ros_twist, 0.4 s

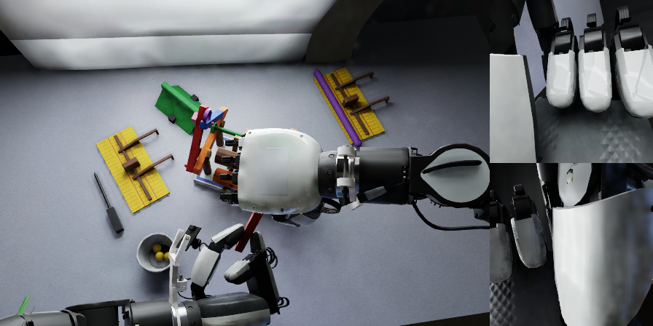R 329 7 216, -14 26 -96, -32 -93 -20, 23, tips 22 98 80, 27 52 86, 23 74 8, 40 72 -2, 58 70 -13. L 307 29 158, 82 -21 -53, -35 -92 -19, 10, tips 34 -89 67, 36 -57 74, 15 -76 6, 30 -74 -6, 46 -72 -18. Camera 166 40 744, 40 -2 -92, -6 -100 0

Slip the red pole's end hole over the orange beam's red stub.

right_twist: {linear: {x: 0.002, y: 0.000, z: -0.009}, angular: {x: 0.00, y: -0.01, z: 0.00}}
right_gripper: {position: 0.025}
right_thumb: {thumb_x: 0.000, thumb_y: 0.000, thumb_z: 0.000}
right_index: {index_x: 0.000, index_y: 0.000, index_z: 0.000}
right_middle: {middle_x: 0.000, middle_y: 0.000, middle_z: 0.000}
right_ring: {ring_x: 0.000, ring_y: 0.000, ring_z: 0.000}
right_little: {little_x: 0.000, little_y: 0.000, little_z: 0.000}
left_twist: {linear: {x: 0.000, y: 0.000, z: 0.000}, angular: {x: 0.00, y: 0.00, z: 0.00}}
left_gripper: {position: 0.000}
left_thumb: {thumb_x: 0.000, thumb_y: 0.000, thumb_z: 0.000}
left_index: {index_x: 0.000, index_y: 0.000, index_z: 0.000}
left_middle: {middle_x: 0.000, middle_y: 0.000, middle_z: 0.000}
left_ring: {ring_x: 0.000, ring_y: 0.000, ring_z: 0.000}
left_little: {little_x: 0.000, little_y: 0.000, little_z: 0.000}
